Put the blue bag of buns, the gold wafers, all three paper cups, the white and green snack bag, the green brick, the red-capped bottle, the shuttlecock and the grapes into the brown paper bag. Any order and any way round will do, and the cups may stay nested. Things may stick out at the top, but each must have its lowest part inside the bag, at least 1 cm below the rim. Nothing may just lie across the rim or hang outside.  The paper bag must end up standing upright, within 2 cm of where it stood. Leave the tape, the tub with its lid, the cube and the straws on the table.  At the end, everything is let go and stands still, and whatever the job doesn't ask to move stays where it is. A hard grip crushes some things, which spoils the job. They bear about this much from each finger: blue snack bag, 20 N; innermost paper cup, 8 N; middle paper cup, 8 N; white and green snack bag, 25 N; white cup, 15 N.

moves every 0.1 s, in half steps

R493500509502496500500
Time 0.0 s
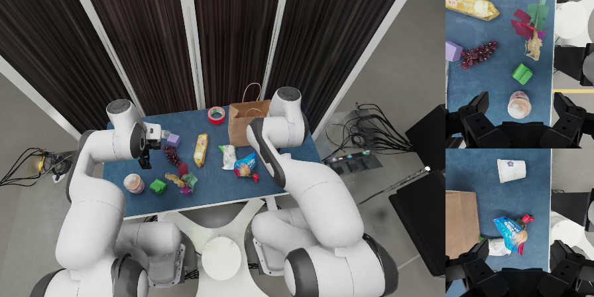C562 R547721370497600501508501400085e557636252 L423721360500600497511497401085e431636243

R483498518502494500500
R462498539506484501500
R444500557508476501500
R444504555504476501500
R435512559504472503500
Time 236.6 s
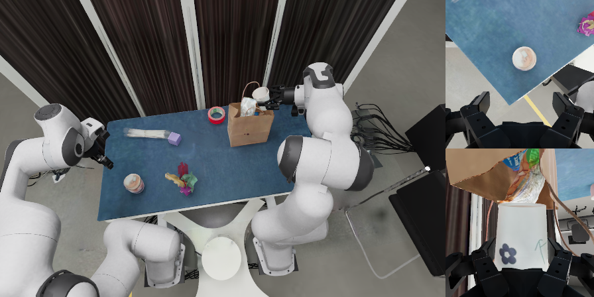C562 R541713430413540529466494406065e560632312 L379713352500600499586500449082e407644235

R500504502508490503500
R504500501506494501500
R508498499506496501500
R510496497506496501500
R511494495506498501500
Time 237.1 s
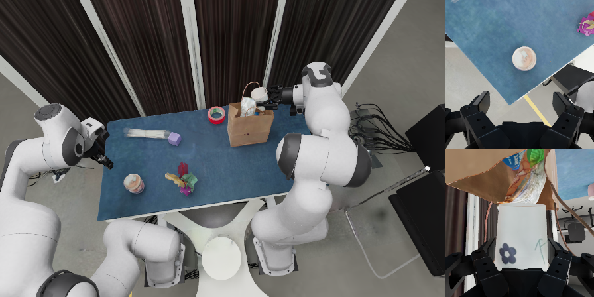C562 R539714431412539527468494405065e560632314 L379713352500600499586500449082e407644235

R513494496506498501500
R513494496506498501500
R513494496506498501500
R513494496506498501500
R513494496506498501500
R513496496506498501500
R513496496
R511498495
R507498497
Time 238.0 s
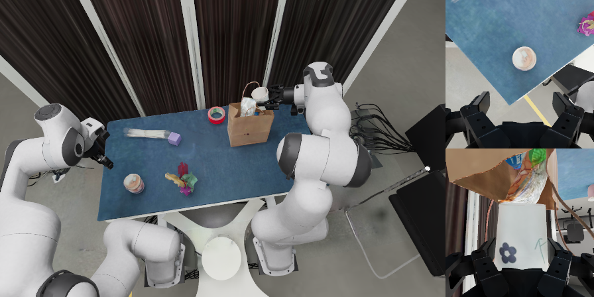C562 R540714430412539527469496405065e560632314 L379713352500600499586500449082e407644235

R507498497
R505498497
R507500497
R507500497
R507500497
R507500497
R507500497
R505500497
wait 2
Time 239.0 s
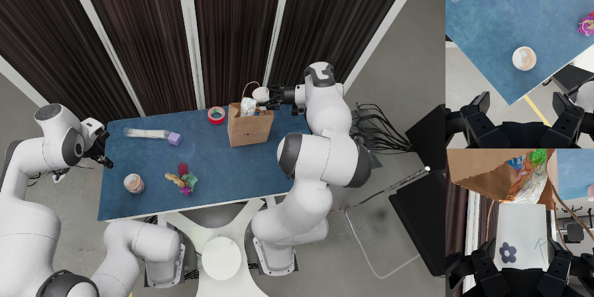C562 R541714430412538527469497405065e560632314 L379713352500600499586500449082e407644235

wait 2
R500504500500502500500
R499508504500506500500
R497522508500514500500
R496534514500520500500
R495550509498518500500
R492558503498514498500
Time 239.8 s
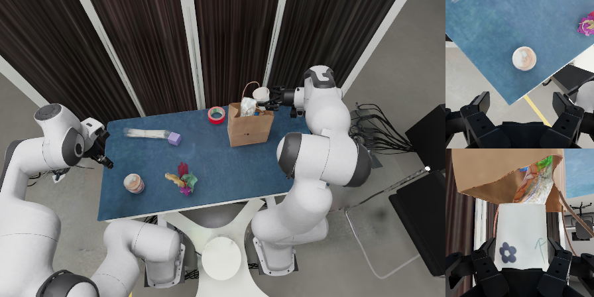C562 R541717432413536534462496407065e560633315 L379713352500600499586500449082e407644235

R490548499498508498500
R492544499499506496500
R494538499499504496500
R496534499499504494500
R498530498499504494500
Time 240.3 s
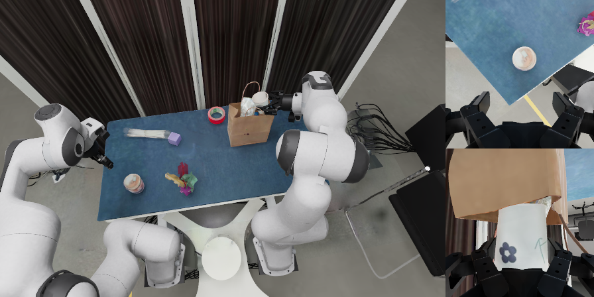C562 R541724432414536535461495408065e560634317 L379713352500600499586500449082e407644235

R498528498501504494500
R498526498
R501524496
R501524496
R503524496
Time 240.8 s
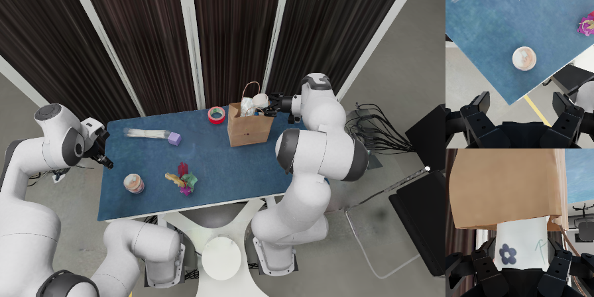C562 R542726432414537535461496408065e560634318 L379713352500600499586500449082e407644235

R503520496
R502516498
R500514498
R500512498
R500510498
R500510498
R500510498
R500510498
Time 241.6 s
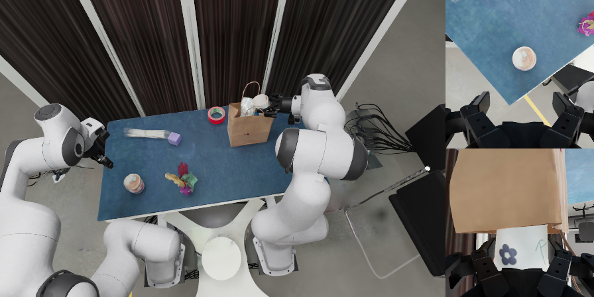C562 R542728432414537535461496408065e560634319 L379713352500600499586500449082e407644235

R500510498
R498508498
R496504497
R494500497
R494498497
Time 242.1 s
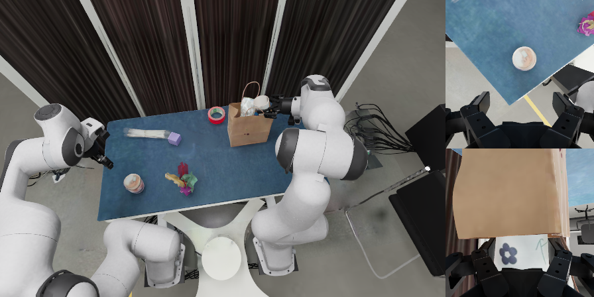C562 R543729432415538537459497409065e560634319 L379713352500600499586500449082e407644235

R494496497
R494494497
R496494497
R496494497
R496494497
R496494497
R496494497498500500515
R498494498498500500515
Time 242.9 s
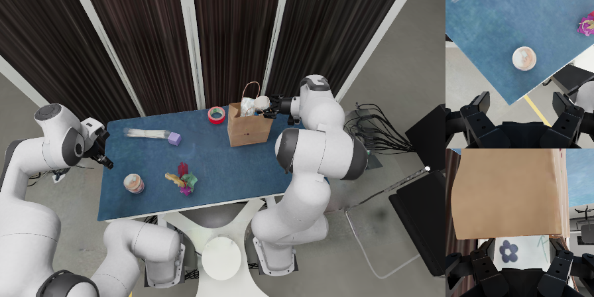C562 R542730432415538536459497409073e560634319 L379713352500600499586500449082e407644235

R498494498498500500513
R501494496
R501494496
R501494496
R501494496
R501494496
R501494496
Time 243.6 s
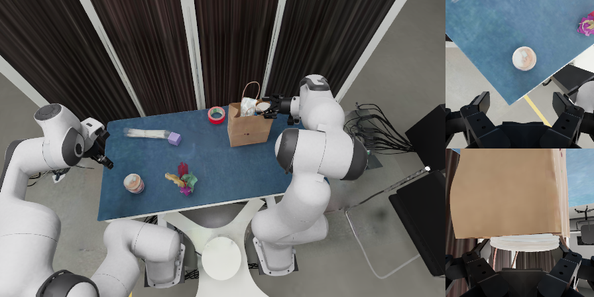C562 R542729432415538536459497409080e560634319 L379713352500600499586500449082e407644235

R501496496
hold
R509494495
R517490492
R536480485
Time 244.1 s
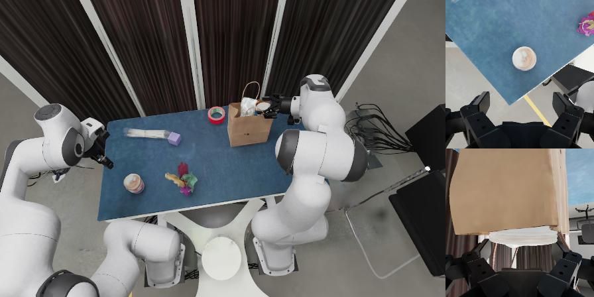C562 R542728431415538537459497409080e560634317 L379713352500600499586500449082e407644235

R554472477
R576460464
R589448454
R588432452498494502500
R581420455498494502500
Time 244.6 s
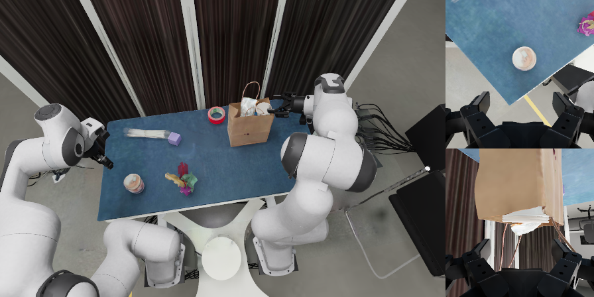C562 R555720427416538539457497410080e562632311 L379713352500600499586500449082e407644235

R553410467496494497500
R527406480495492493500
R497430492489492480500
R476456499484492471500
R462486509481494461500
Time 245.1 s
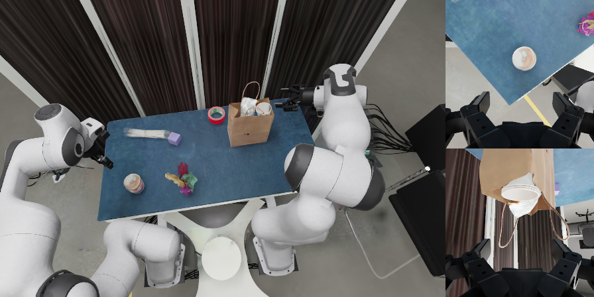C562 R559706423418544537457497410080e562630302 L379713352500600499586500449082e407644235

R456506514480494455500
R455514516478496453500
R459516516478496453500
R463514517480498455500
R465512517480498455500
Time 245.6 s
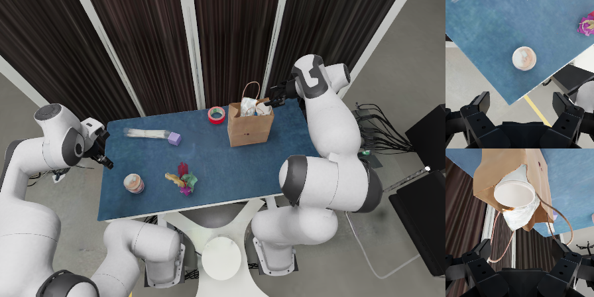C562 R547707425435571528458497409080e558629297 L379713352500600499586500449082e407644235

R469512518480498455500
R469512520480498455500
R469512520480498455500
R471514522480498455500
R472516526480500457500
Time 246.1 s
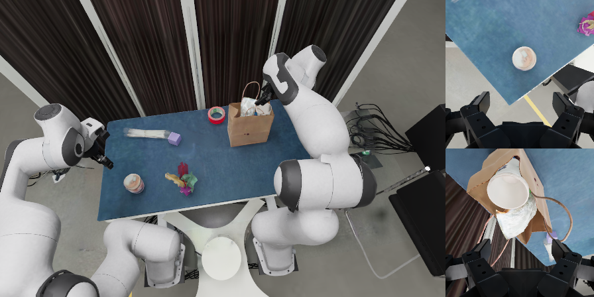C562 R539707426457588519458499409080e555629298 L379713352500600499586500449082e407644235

R473520531480500457500
R475524535480500457500
R475526535478500456500
R488524531480500469500
R492522527482500471500
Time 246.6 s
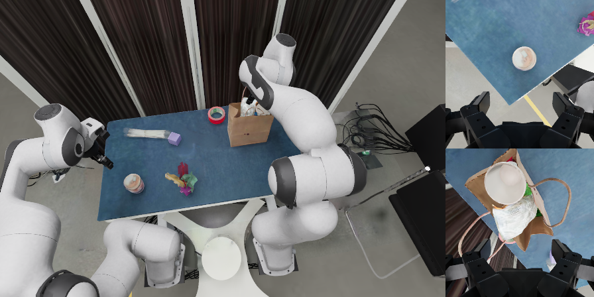C562 R531709428477597512457502410080e553629302 L379713352500600499586500449082e407644235

R500520526482500473500
R505518521483500475500
R501516520483500477500
R501516520485500478500
R501516520485500478500
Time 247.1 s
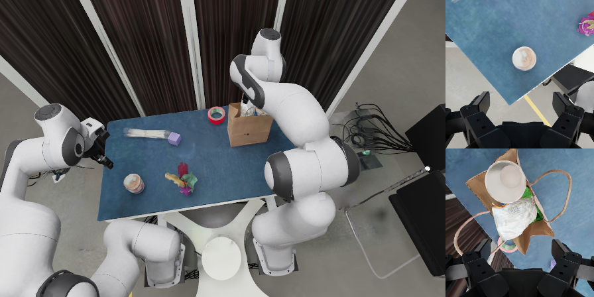C562 R528709429488599507458501409080e551630307 L379713352500600499586500449082e407644235

R501518520485500478500
R501518520485502478500
R505516519487502480500
R509516520488502482500
R516514518490502486500
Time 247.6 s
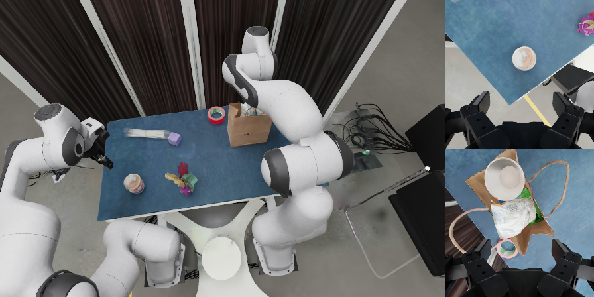C562 R525710430495600504458501409080e549631311 L379713352500600499586500449082e407644235

R518514517491502489500
R520514515491502491500
R520514513491500491500
R521514511491500491500
R520514513491500491500
R520514513491500491500
R520514513491500491500
R520514513493500491500
R520514513493500491500
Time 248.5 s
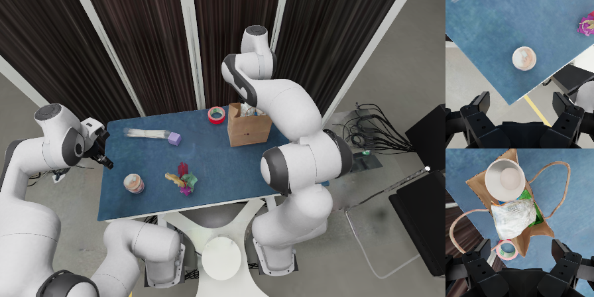C562 R525710430497600503458501409080e549632312 L379713352500600499586500449082e407644235

R516512514493502493500
R516508512495502493500
R516506512495502493500
R515504510497502493500
R515504510495502493500
R515504510495502493500
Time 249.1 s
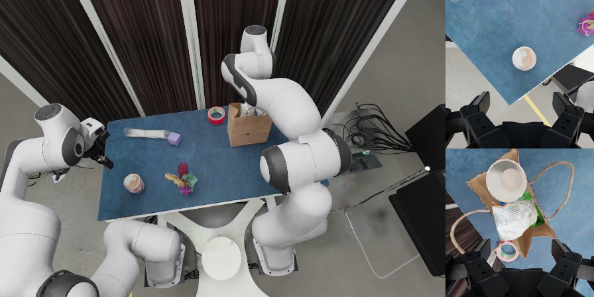C562 R526711431498600502458501409080e549632313 L379713352500600499586500449082e407644235

R515506510495502495500
R513506510497502495500
R513506510497502495500
R513506510497502495500
R513506510497502495500
R513506510497502495500
R513506510497502495500
R513506508497502495500
R511504508
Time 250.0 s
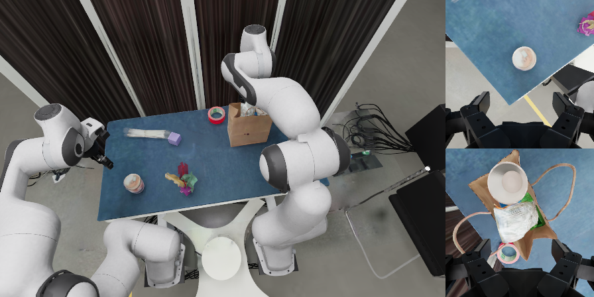C562 R526711431499600501457500410080e549632314 L379713352500600499586500449082e407644235

R507502505
R506500503
R504500501
R504498499
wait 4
R494500499
R486500498
R473500494
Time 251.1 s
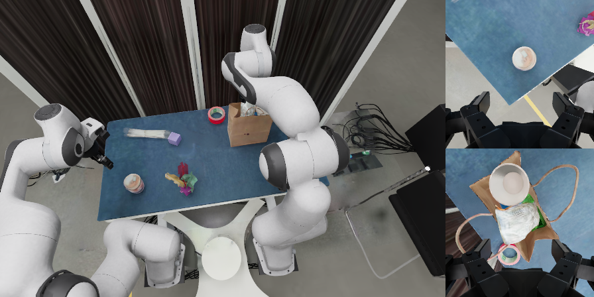C562 R527711432500600500457500410080e549633315 L379713352500600499586500449082e407644235

R463500493
R459500492
R465500493
R471500494
R474500496
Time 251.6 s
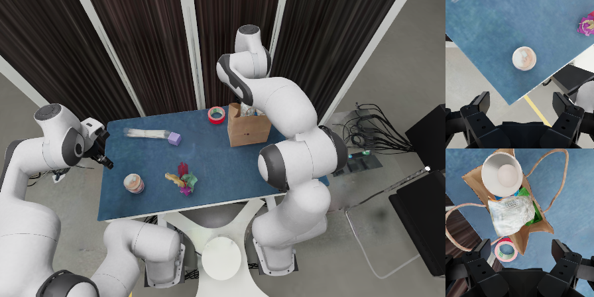C562 R522711431500600500457500410080e548633315 L379713352500600499586500449082e407644235

R474500496
R476502497
R476502497
R478502497
R484502498
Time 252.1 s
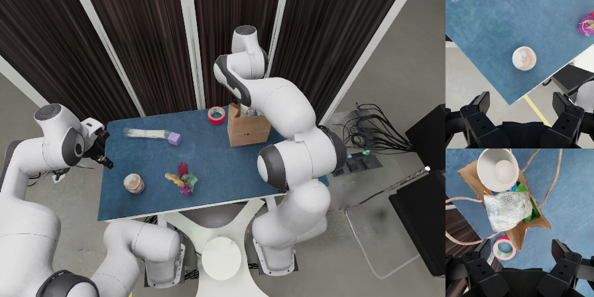C562 R519711430500600500457500410080e547633315 L379713352500600499586500449082e407644235

R488502498
R490500499
R490500499
R490500499
R490502499
R490502499
R492502499
R494502499
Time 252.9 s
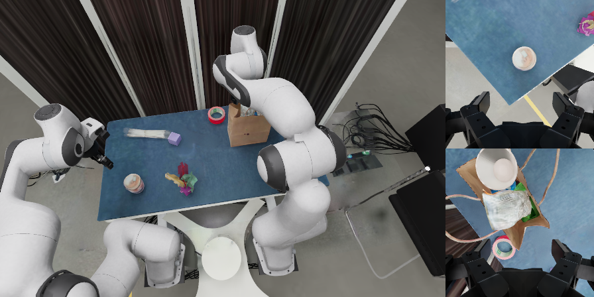C562 R518711430500600500457500410080e547633315 L379713352500600499586500449082e407644235

R494502499
R496500499
R496500499
hold
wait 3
R491502493500498500470
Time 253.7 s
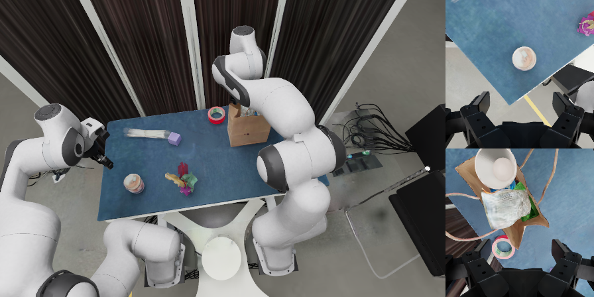C562 R517711430500600500457500410078e547633315 L379713352500600499586500449082e407644235

R484504486500498500470
R463510464500496500473
R447516446500494500487
R452516443
R451516432
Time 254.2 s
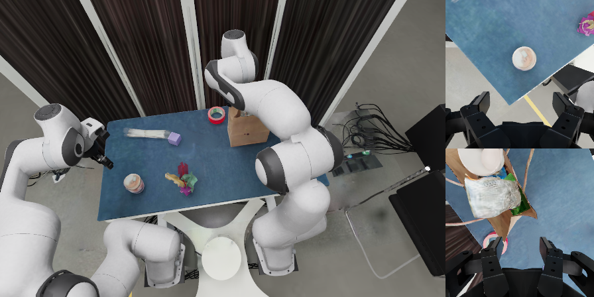C562 R509714425500600498460498409049e546632314 L379713352500600499586500449082e407644235

R452514427504496501500
R449514420506494501500
R461510432506496501500
R459512430506496501500
R457514429506496503500
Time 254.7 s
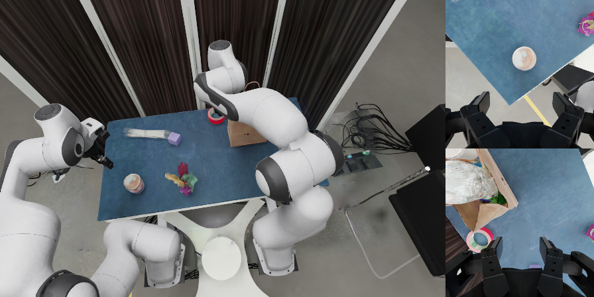C562 R499716416501600497462498407049e545631309 L379713352500600499586500449082e407644235

R450518426506494503500
R462516438506496503500
R459516436506496503500
R455516433505496505500
R448516426505496505500
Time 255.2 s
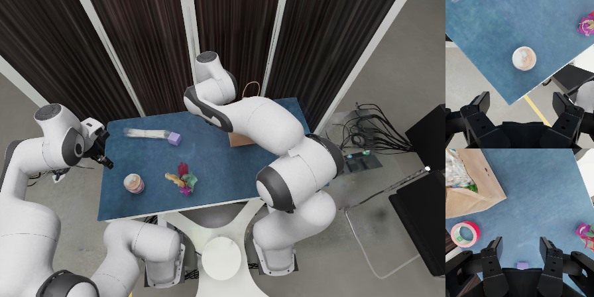C562 R488719405502600498466499406049e544630304 L379713352500600499586500449082e407644235

R459514436505496505500
R457514433505496505500
R455516431505496507500
R448518426505496507500
R458514438503498507500
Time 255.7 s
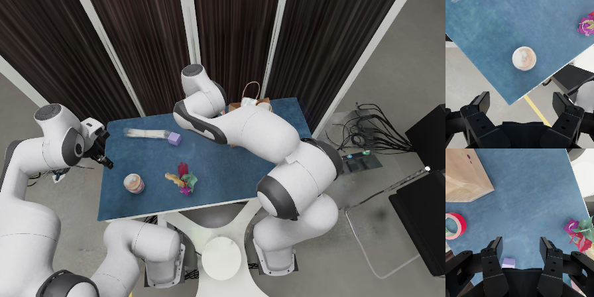C562 R477721394503600499470500405049e543630301 L379713352500600499586500449082e407644235

R457514435503498507500
R453516433503498507500
R446518428503496508500
R458516438503498508500
R457516435501498508500
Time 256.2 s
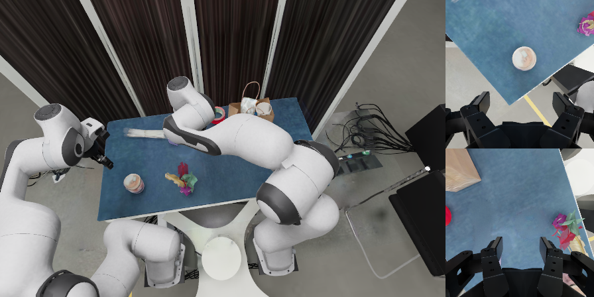C562 R466724384503600500473501404049e542629299 L379713352500600499586500449082e407644235

R455514433501498508500
R446516426501498508500
R456514437501498508500
R453516435501498508500
R451520434499498508500
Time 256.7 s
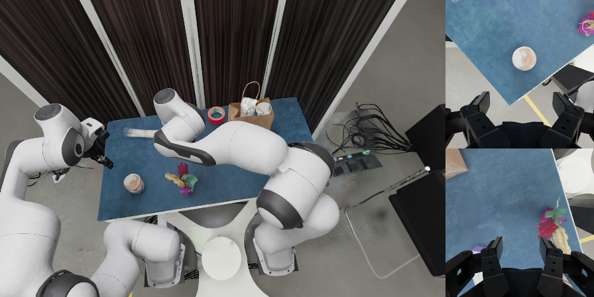C562 R457726374503600500477501403049e541630297 L379713352500600499586500449082e407644235

R443522431499498508500
R457520445499500508500
R451524445499498508500
R449526446499498508500
R451526449497498508500
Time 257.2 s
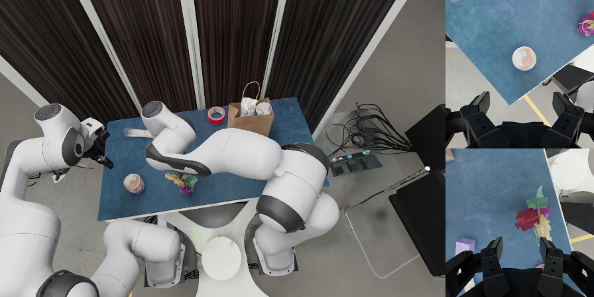C562 R447728363503600501480502402049e539630296 L379713352500600499586500449082e407644235

R452526451497498506500
R458524458497500506500
R461520464497500506500
R467516475499500506500
R470512482
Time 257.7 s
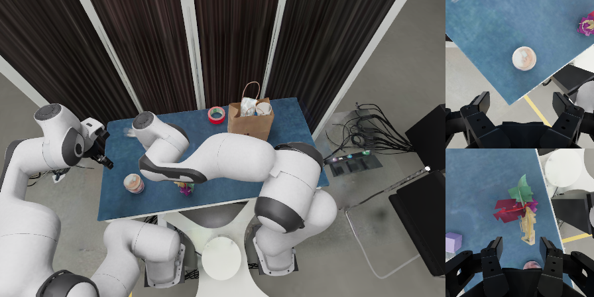C562 R441730355502600500481501402049e537630297 L379713352500600499586500449082e407644235

R474510486
R475510488
R477510489
R479512491499500504500
R481512491
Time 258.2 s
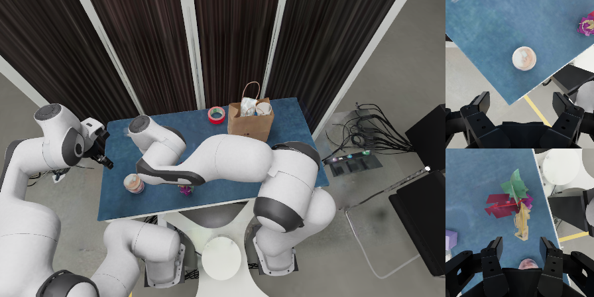C562 R438731352502600500481500402049e536630298 L379713352500600499586500449082e407644235

R481510493
R484510496
R486508500
R490508503
R491508505
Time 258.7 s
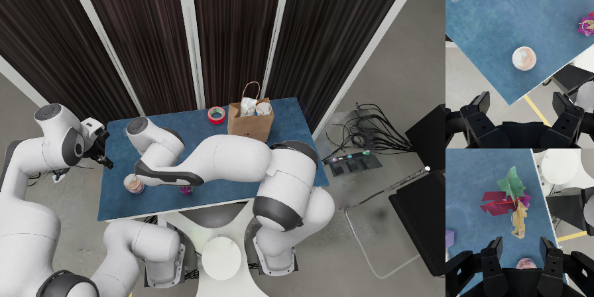C562 R436731351502600500481500402049e535631298 L379713352500600499586500449082e407644235

R491508505
R493506503
R493506503
R493506503
R493506503
R493506503
R495508503
R498508502
R500506500
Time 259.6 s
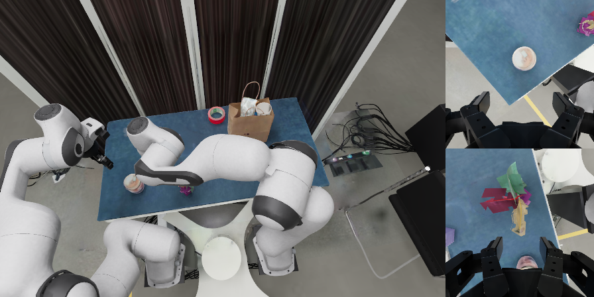C562 R435732352500600500481500402049e535631299 L379713352500600499586500449082e407644235

R502504500
hold
hold
hold
hold
R504502499
R504502499
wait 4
R504510501
R504520501
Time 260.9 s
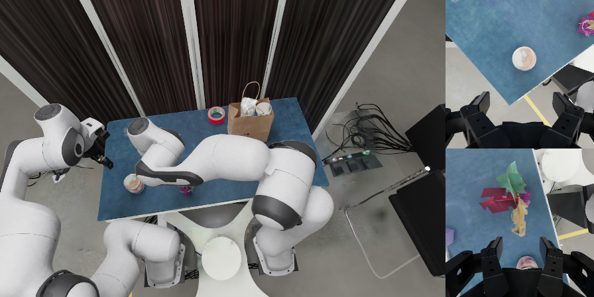C562 R435733352500600500481500402049e535631299 L379713352500600499586500449082e407644235

R508546501500498500500
R512570502
R512586502
R512590502
R508572503
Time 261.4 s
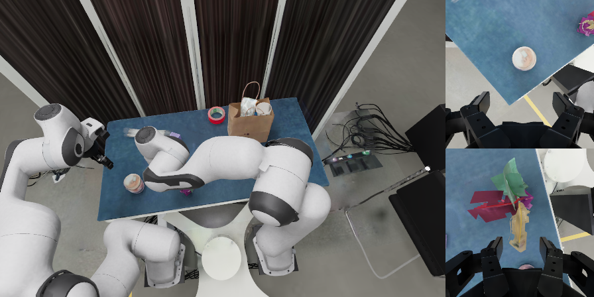C562 R437745351500600500482500402049e533632301 L379713352500600499586500449082e407644235

R503558507
R501546508
R501538510
R501526508
R501522508
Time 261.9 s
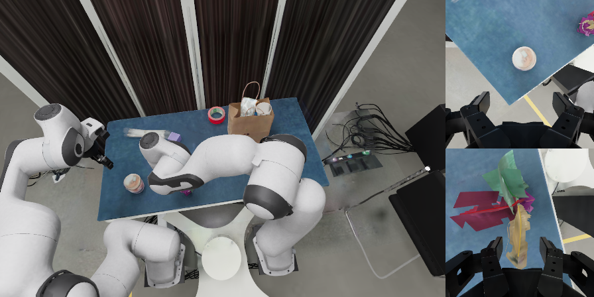C562 R438753351500600500482500402049e531633305 L379713352500600499586500449082e407644235

R501520508
R501520508
R501522508
R499520508
R499520508
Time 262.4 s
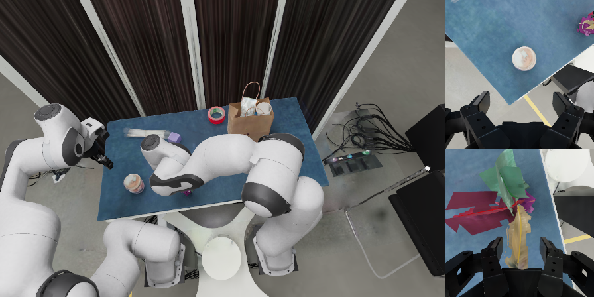C562 R438756351500600500482500402049e530634306 L379713352500600499586500449082e407644235

R499520508
R499516508
R499512508
R499506508
R501504508
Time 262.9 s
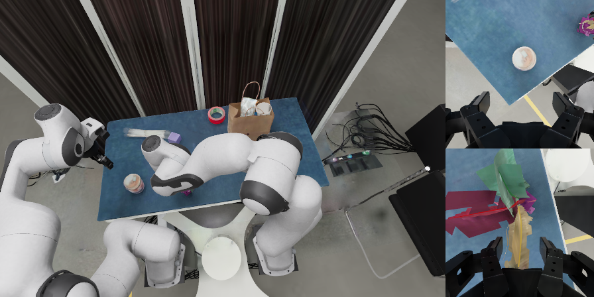C562 R438758351500600500482500402049e529634308 L379713352500600499586500449082e407644235

R499502508
R499502506
R499502506
R497502504
R497502504
R497502504
R499502506
R499502506
R499502506
R497502504
R497502504
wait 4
R498498502500498500460
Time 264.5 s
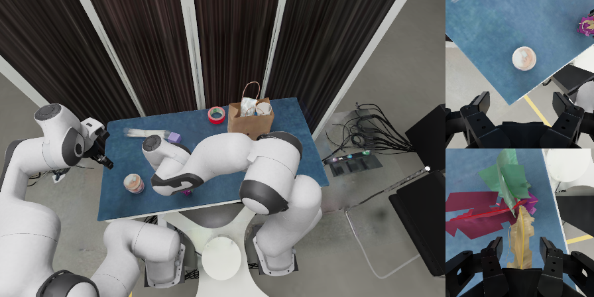C562 R438759352500600500482500402048e529634308 L379713352500600499586500449082e407644235

R496498501500498500460
R496498501500498500460
R496498501500500500468
R498498502500500500482
R498498502500500500494
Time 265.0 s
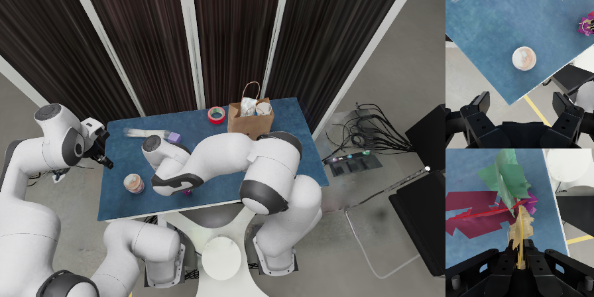C562 R438759352500600500482500402004e529634308 L379713352500600499586500449082e407644235

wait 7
R500488500
R500478500
R504450501
R508424501
R541404522498512498496
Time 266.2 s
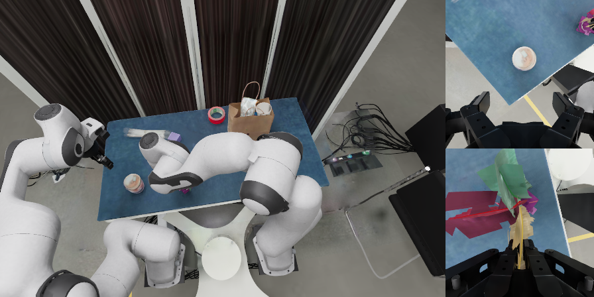C562 R437754354500600501482501402004e530634307 L379713352500600499586500449082e407644235

R573390541498522500496
R603390557498530502496
R620394565496534501496
R627402562496534501496
R627410556493532503496
